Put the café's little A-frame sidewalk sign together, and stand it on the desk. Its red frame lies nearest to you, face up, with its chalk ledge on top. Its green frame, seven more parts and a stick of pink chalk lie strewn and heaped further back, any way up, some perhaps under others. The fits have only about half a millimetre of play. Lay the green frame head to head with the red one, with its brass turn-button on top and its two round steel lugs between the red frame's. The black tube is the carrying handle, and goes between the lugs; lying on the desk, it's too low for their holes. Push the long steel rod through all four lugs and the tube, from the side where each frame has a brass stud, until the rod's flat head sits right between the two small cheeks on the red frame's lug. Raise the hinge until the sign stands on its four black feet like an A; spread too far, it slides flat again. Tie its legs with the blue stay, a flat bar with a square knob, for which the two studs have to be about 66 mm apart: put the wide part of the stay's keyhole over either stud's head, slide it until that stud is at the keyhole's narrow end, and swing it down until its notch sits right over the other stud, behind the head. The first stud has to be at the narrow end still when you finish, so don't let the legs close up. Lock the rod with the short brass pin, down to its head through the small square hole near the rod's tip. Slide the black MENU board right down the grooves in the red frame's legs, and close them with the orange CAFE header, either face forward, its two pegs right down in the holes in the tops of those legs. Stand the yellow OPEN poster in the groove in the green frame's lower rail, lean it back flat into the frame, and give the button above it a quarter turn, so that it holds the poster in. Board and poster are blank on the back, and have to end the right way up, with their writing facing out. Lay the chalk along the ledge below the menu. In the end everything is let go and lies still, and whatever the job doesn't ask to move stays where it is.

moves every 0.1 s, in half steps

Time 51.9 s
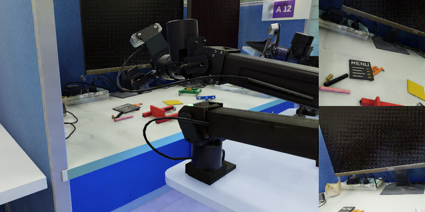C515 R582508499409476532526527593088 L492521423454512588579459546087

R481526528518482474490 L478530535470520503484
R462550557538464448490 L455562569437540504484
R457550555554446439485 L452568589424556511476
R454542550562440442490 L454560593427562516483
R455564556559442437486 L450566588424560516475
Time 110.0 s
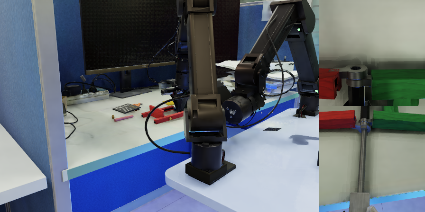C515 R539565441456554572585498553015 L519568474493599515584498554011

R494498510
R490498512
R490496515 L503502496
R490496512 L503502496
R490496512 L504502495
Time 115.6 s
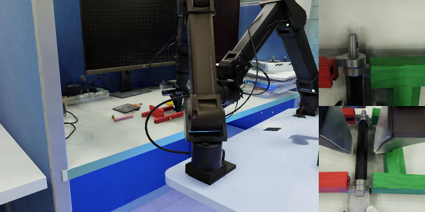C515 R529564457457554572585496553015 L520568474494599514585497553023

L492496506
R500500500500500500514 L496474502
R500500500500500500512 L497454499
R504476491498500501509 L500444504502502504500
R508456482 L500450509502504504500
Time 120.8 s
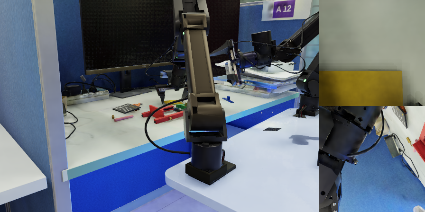C515 R547525480403521508514585450085 L514568514486586550595498530085

L505518493495502496500
L506516490495502496500
L500500500500500500500
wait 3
L501504497
L501506497
L502506499
L502506499
L502504499
L502504499
L504506498
L503506496
L501504497
L501504497
L501504497
L501504497
L501504497
L499496503501500506500
L499488507503500514500
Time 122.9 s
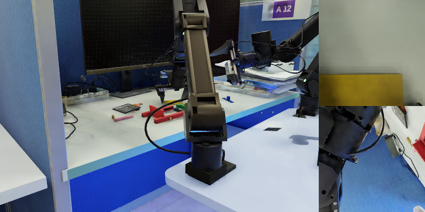C515 R547525480403521508514585450085 L514568515485585550595499530085

L495488507502498512460
L497488506502498508460
L493488504503498505460
L490488503503498505460
L491488505503498505460
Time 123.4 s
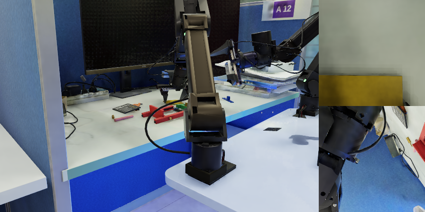C515 R547525480403521508514585450085 L514568515483585550595502530067

L491488505503498505460
L493490504
L495490503
L497490504
L499492503
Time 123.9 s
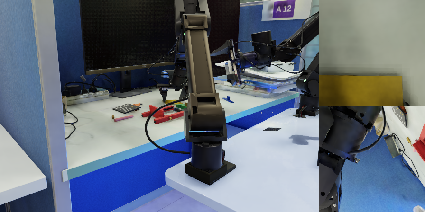C515 R547525480402521508514585450085 L513567515480584550595504531067

L499492503
L502494504
L502496504
L504496503
L503498501
L501498502
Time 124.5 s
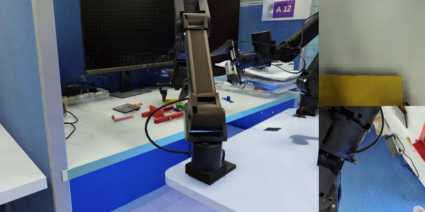C515 R547525480403521508514585450085 L513566516480584551595504531067

hold
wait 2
L503476501
L503450501
L495442491500496484490
L490448481499492469490
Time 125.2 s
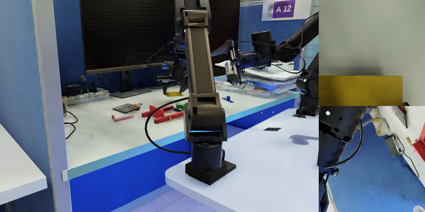C515 R547525480403521508514585450085 L514558516485584552595498531067

L481464460498486437490
L473468446498480415490
L476466443498478403490
L486464444499478401490
L491462446500480398490
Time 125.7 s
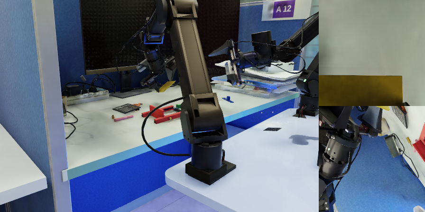C515 R547525480403521508514585450085 L506550504532578554567441545067

L492456447502482397490
L488452448503482396490
L486450448503482396490
L488452456503484408490
L489454463505486420490
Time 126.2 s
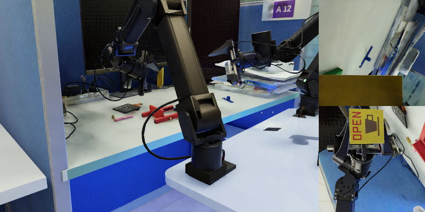C515 R547525480403521508514585450085 L501542491567537565499414550067

L499466480504494452490
L502480495504500478490
L506490499502502492490
L507496496501502493490
L507496496500504496490
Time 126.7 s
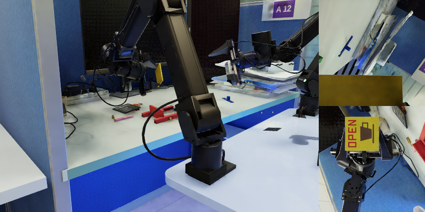C515 R547525480402521508514585450085 L501539490569527567486414549067

L507496496
L504498498
hold
hold
hold
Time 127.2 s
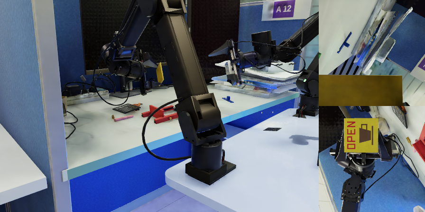C515 R547525480402521508514585450085 L502538490570526566486414549067

hold
hold
hold
R482492505490496503500 L500504509512498510490
R465484507480492506500 L499508519524498519490
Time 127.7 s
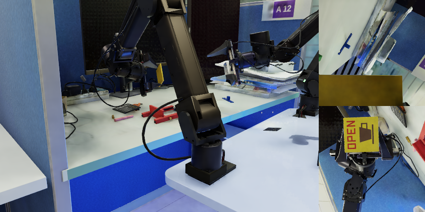C515 R545525481402521506515584447085 L502539491570525567488412545067

R452472508472488508500 L499504528537498530490
R446470506469484510500 L496498531545496537490
R444474510466480509500 L498490530551494541490
R442476515464478508500 L500480530557492542490
R445478520463478506500 L503466523561490542490
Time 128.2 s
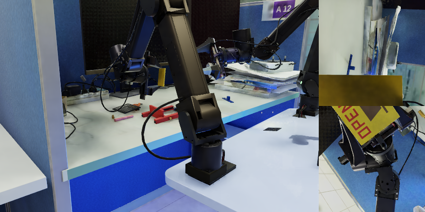C515 R531521486402515490518569429085 L503540496563517575513401512067

R450484525464478505500 L506456515563490541490
R458492527466478505500 L510448506560490536490
R463494529468478504500 L511444499556490533490
R473496526473480501500 L512444493552490529490
R479500525478482501500 L510446490547490525490
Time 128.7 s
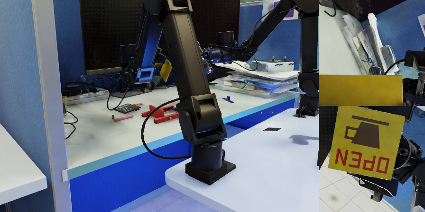C515 R521521494404509473528550418085 L507530496559499581536411473067

R490500512487488500500 L503462494531490515490
R498498501494494501500 L496476500515492508490
R500494496 L493486504506492503490
R499496498 L493490504505494502490
R499496498 L495490503504494500490
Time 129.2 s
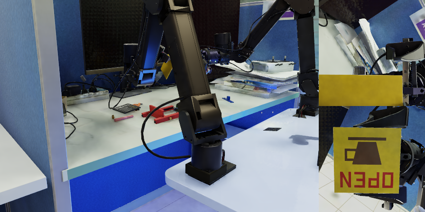C515 R521521495405507469531547417085 L507527495558494582541415466067

L495490503504494500490
L496494502
L496494502
hold
hold
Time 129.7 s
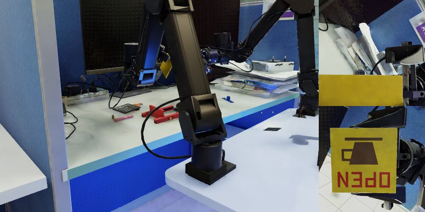C515 R520521495405507469531547417085 L507526495556493583541416466067

hold
R485500492503500496500
R470500487505500493500
R469506489507502492500
R474512494504504491500
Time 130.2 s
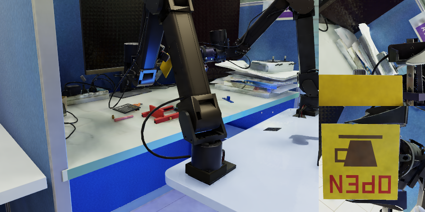C515 R516519492406510468533548419085 L507526496556493583541416465067

R479510495503502494500
R482508496
R485508497503502496500
R490508498
R490506498
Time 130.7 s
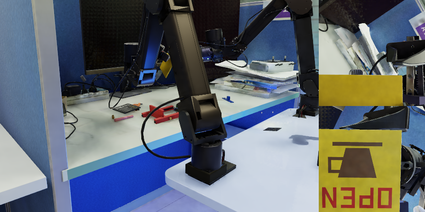C515 R512520491406513468534548419085 L507526495556493583541416465067

R487508500
R484508500
R489508501
R496506500
R498504501
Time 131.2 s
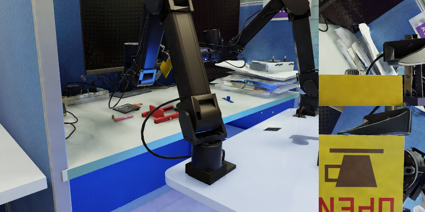C515 R510520490406513468534548419085 L507526496556493583541416465067

R499504503501502497460
R499504503501502497460
R499504503499502498460
R500504500499500498460
R500504500499500498460
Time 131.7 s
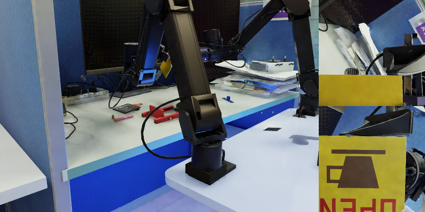C515 R510520491406513469533548419066 L507526495556493583541416465066

R500504500499500498460
R500504500
hold
R500504500
R500504500
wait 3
L500500500500500500519
L500500500500500500519
L500500500500500500515
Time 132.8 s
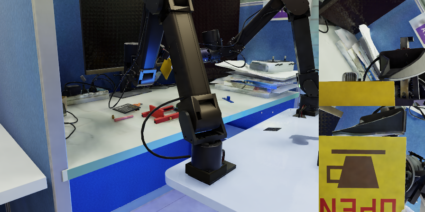C515 R510522491406515469535547419066 L506526496555493583541416465083

R500492500
R500490500 L504502498
R500490500
R500492500
R500494500 L486504478
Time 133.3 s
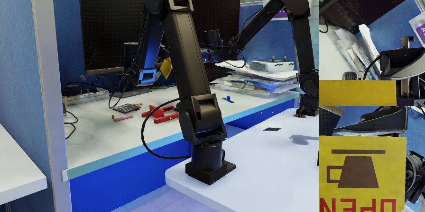C515 R510522491406514469534547419066 L507526495556493583541416465084

R500496500 L470504457
R520498503503500496490 L448510480499492519493
R540498506504500491490 L438516515497482538493
R539526493512508459490 L434546538489482565482
R529558478519514429490 L429574541483482582486
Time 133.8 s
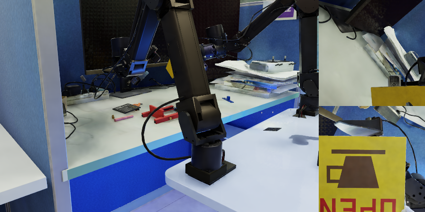C515 R515522490408528473538546420066 L494529496547509588566430472068

R530584468522518406490 L441594516474498591481
R538596473524520401490 L452602494468510592487
R546596475523520399490 L469604464464530585482
R549594476523522399490 L480598445461542580487
R556590477523522399490 L498584424461558571484
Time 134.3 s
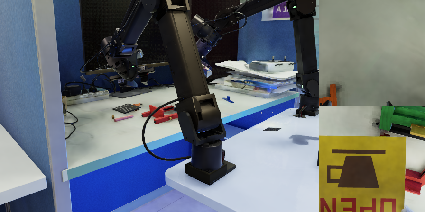C515 R520538482449586495554527420066 L484547493537557573593481468039

R558586478523522399490 L505574411462568564489
R559576482522522406490 L517558396464578551494
R559564484522520413490 L523546386465584541500
R549536494514512445490 L526532391470580525500
R539512504508506473490 L526526400475574513500
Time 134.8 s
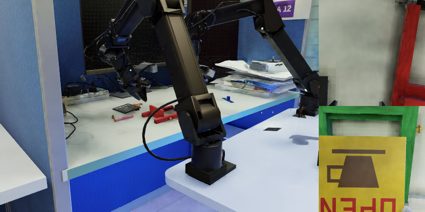C515 R527552476503599511554507416066 L488556473541585533563499422031

R521496509504504491490 L520516435484546504500
R514498509503502494490 L513508468491520500500
R513498507502502495490 L508504489496506497500
R513498507502500495490 L505504493
R512498505 L504504491
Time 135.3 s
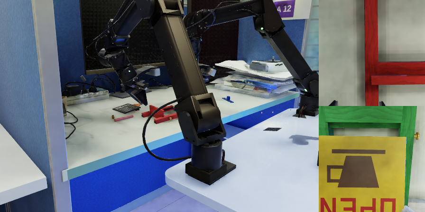C515 R528551477505599512553507416066 L489557468543587524552498414031

R508500502 L506504490
R504500500 L508504494
L505502497
L503502496
hold
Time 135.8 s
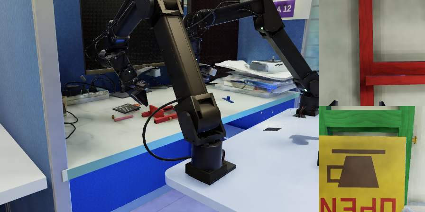C515 R529551478506599512554507416066 L490558467544587522551496414031

hold
hold
hold
R499506503 L507508496502498499500
R500514504497496499490 L512518493504496500500
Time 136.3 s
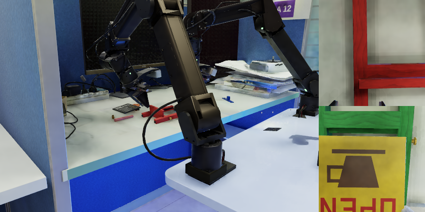C515 R529552478506599512554507416066 L491560465546586522551494414031

R498516505 L506520499505496502500
R495514503 L498516505505496502500
R494508501 L497512506
R495510498 L497512504
R497512499 L497514504
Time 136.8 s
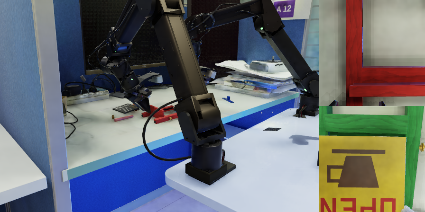C515 R529554479506599512555507417066 L492563465545586524552497415031

R497512499 L497516504
R496510497 L497514504
R496510497 L497508504501500502469
R498514496 L497502504501498502469
R498512496 L498500501501498502484
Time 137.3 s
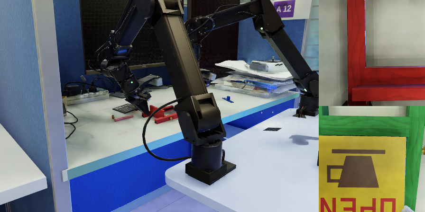C515 R529557479507599512555506417066 L492565465545586525552497415013

R496506497 L498500501500498500488
R496502497 L498500501498500501488
R496502497 L498500501498500501488
R496502497
R496502497
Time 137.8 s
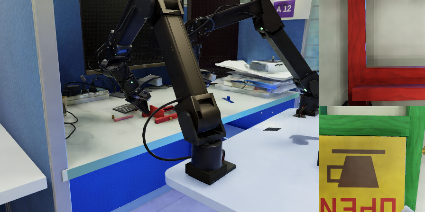C515 R529557479506599512555506417066 L491565466545586525553497415013

R496502497
hold
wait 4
R500504500
R500506500
R500508500
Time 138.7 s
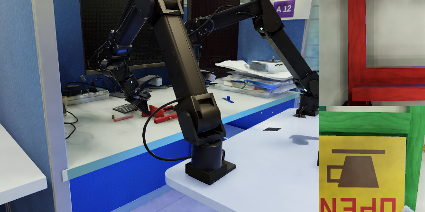C515 R529557479506599511555506417066 L491565466545586524553497415013

R500512500
R500512500
R503512501501502502490
R503510501
R500506500
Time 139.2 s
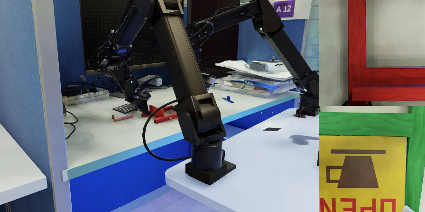C515 R529560478506599511555506417066 L491565466545586524553497415013

R500506500
R500500500
R500500500
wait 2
R500498500
R500496500
R501496497
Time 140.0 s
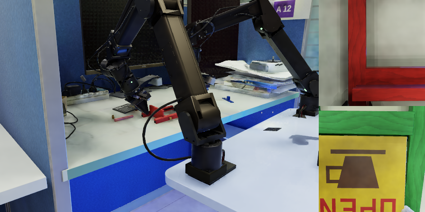C515 R529560478505599511555506416066 L491565466545586524553497415013

R502498495500498500490
R503498494
R506498494
R505500497497500499490
R504502500494498497490
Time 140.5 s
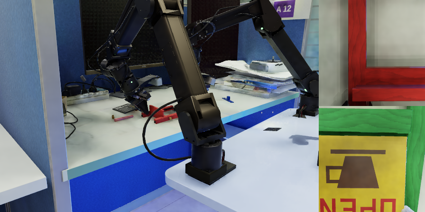C515 R529560478505599511555506417066 L491565466544586524553497415013

R504502500490498494490
R504504500492498493490
R506504499492498493490
R505504497492498493490
R504506498492500493490
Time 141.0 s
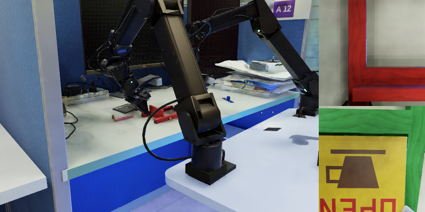C515 R529560478508600505555499417066 L491565466544586524553497415013

R504506500492500493490
R506504499494498494490
R505504497
R505504497
R505504497
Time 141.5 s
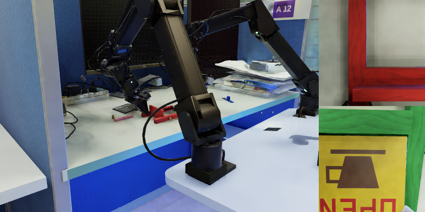C515 R529561478510599502556496417066 L491565466544586524553497415013

R504504498
R504502498
R504502498
R504502498
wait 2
R503500501499502503490
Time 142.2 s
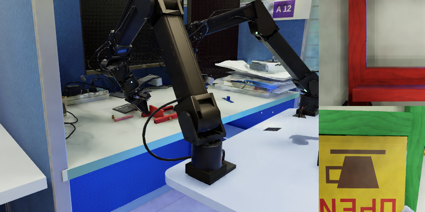C515 R529561478511599503556496417066 L491565466544586524553497415013

R506500503500502504490
R506496503499502507490
R505492504500502509490
R506494506501502506490
R506494506503502505490
